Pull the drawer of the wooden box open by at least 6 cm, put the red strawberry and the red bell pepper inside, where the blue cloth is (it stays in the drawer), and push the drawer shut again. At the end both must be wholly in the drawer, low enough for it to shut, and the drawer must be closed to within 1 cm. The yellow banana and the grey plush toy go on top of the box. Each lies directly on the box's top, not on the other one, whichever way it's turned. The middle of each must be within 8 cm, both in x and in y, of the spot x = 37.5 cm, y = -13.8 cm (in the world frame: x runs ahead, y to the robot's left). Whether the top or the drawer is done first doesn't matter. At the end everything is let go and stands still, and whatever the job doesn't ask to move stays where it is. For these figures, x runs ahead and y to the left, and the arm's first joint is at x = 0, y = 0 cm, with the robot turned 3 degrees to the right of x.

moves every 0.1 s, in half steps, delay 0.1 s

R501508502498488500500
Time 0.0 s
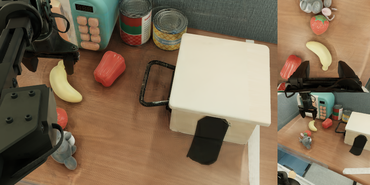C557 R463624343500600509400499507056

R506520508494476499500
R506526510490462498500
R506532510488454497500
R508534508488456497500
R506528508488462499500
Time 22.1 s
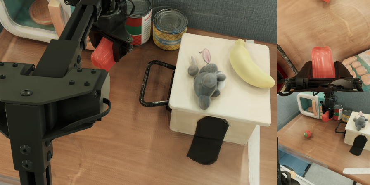C557 R486626354500600499421500562042

hold
R496506472
R492514445
R489520407
R487524380
R485522371
R486522377
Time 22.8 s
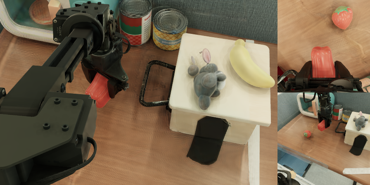C557 R484630334500600499422500562042

R487526398
R490528420
R494534455
R496542483
R497530495
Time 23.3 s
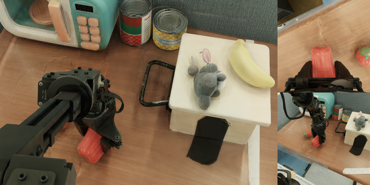C557 R482636315500600501422499562042

R497516495
R497508495
R497508495
R497508495
R497508497
R497508495
R499504498
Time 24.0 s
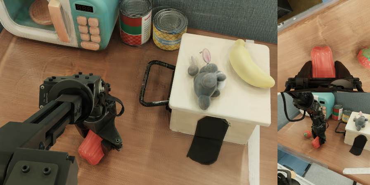C557 R482638315500600501422499562042

hold
hold
hold
R500500500500500500514
R500500500500500500514
R500500500500500500511
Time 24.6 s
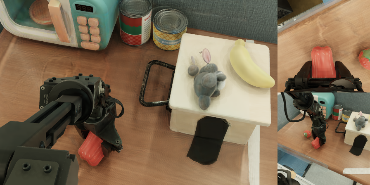C557 R482638315500600501422500562049

hold
hold
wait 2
R503470503
R504438507
R510432517500496500500
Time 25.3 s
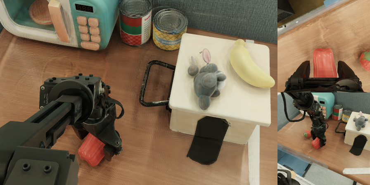C557 R482637314500600497422502562055

R517430531506492499500
R534450549504480501500
R546462568504468499500
R552468582504466499500
R553482580498464501500
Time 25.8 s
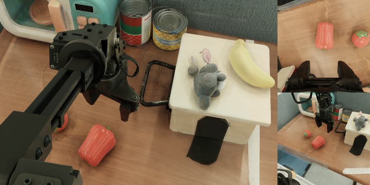C557 R489623325501600501411501545055

R548486575500466502500
R544490568500470502500
R527508550500482502500
R517526533500490502500
R505536515
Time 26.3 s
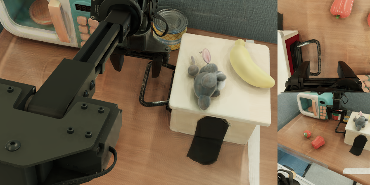C557 R499622341501600500402501520055

R498536510
R497520505
R498506501
hold
hold
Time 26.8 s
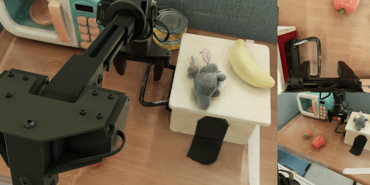C557 R500627343501600500402501518055

R494522501
R488542497
R474544498
R463534501
R435512513
R415500519
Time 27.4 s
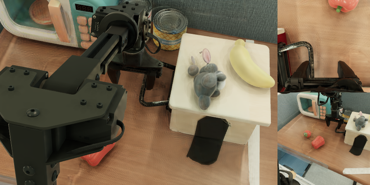C557 R496635343501600501402501520055

R403496520
R392496522
R399496519
R410496516
R434496511
